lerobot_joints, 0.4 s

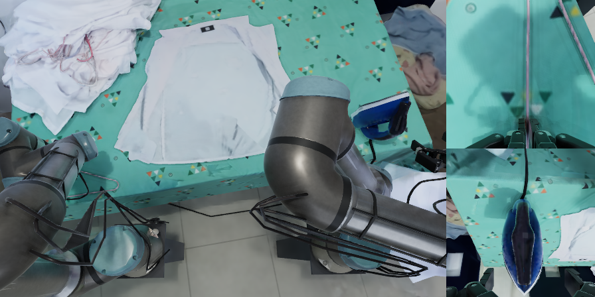R joints -19 -126 133 -60 -48 -136, 262 -498 247, 77 21 -60, -24 97 3, 88. L joints 114 -88 140 -143 -90 -50, 271 571 14, 0 0 -100, -96 28 0, 9. Camera -12 46 1013, 32 -1 -95, -2 -100 0
{"right_j1.pos": -18.6, "right_j2.pos": -126.0, "right_j3.pos": 132.6, "right_j4.pos": -59.6, "right_j5.pos": -48.4, "right_j6.pos": -136.1, "right_grip.pos": 100, "left_j1.pos": 114.1, "left_j2.pos": -87.6, "left_j3.pos": 140.1, "left_j4.pos": -142.5, "left_j5.pos": -90.2, "left_j6.pos": -49.7, "left_grip.pos": 10}

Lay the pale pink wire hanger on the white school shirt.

{"right_j1.pos": -18.6, "right_j2.pos": -126.0, "right_j3.pos": 132.6, "right_j4.pos": -59.6, "right_j5.pos": -48.4, "right_j6.pos": -136.1, "right_grip.pos": 100, "left_j1.pos": 113.6, "left_j2.pos": -91.4, "left_j3.pos": 138.7, "left_j4.pos": -137.4, "left_j5.pos": -90.2, "left_j6.pos": -50.9, "left_grip.pos": 0}
